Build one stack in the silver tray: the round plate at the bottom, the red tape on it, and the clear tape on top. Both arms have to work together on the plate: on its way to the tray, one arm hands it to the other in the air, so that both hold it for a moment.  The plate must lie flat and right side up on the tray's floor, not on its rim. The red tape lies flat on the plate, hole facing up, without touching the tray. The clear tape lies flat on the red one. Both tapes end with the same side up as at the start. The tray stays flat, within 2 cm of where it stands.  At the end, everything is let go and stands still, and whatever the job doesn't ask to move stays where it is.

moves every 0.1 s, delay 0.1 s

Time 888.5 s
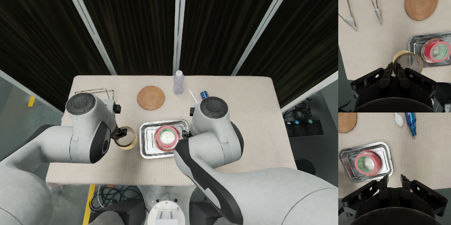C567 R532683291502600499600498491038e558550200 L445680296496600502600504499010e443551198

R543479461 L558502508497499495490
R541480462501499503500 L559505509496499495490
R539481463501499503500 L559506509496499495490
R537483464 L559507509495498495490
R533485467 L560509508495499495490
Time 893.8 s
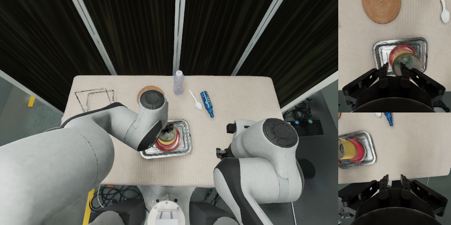C567 R558671272500600499600500491038e563557165 L489692304499600501600501500038e446553224

L497436491499500499522
L490436477499501500521
L484445468500502500509
L482460462
L482474461
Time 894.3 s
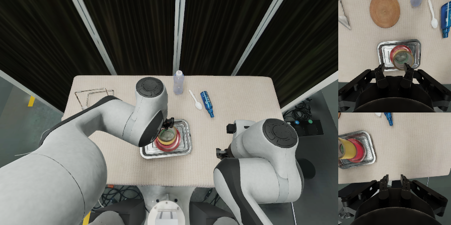C567 R558672272500600499600500491038e563557165 L488676303499600500600501501060e446551211

L483484465
L486489469
L488490473
L491491475
L492491476
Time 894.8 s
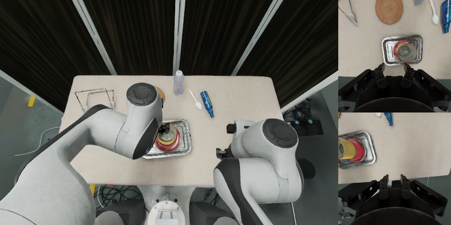C567 R558672272500600499600500491038e563557165 L484671295498600501600502501060e446551198

L493491477
L493491477
L492491477
L493492479
L495493482
